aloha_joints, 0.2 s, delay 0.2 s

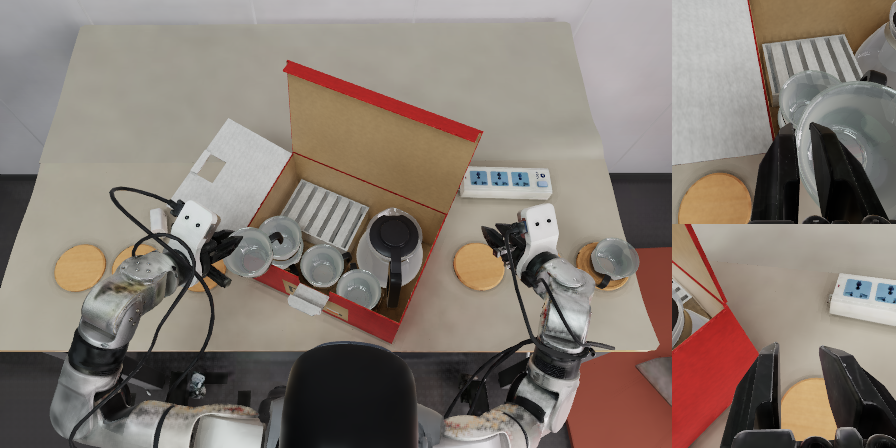R joints -29 -43 -23 -13 21 76 45, 348 -222 144, 76 41 -50, 40 -91 -14, 22. L joints -15 80 24 -21 -86 71 -13, 290 185 192, 66 -47 -59, -55 -83 4, 9. Camera -6 5 876, 43 4 -90, 6 -100 -1
[-0.265, 1.394, 0.424, -0.371, -1.496, 1.236, -0.229, 0.11, -0.515, -0.754, -0.402, -0.232, 0.371, 1.321, 0.781, 0.26]

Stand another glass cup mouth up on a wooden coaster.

[0.021, 1.336, 0.764, -0.298, -1.330, 1.315, -0.334, 0.00, -0.610, -0.764, -0.230, -0.249, 0.522, 1.277, 0.778, 0.27]
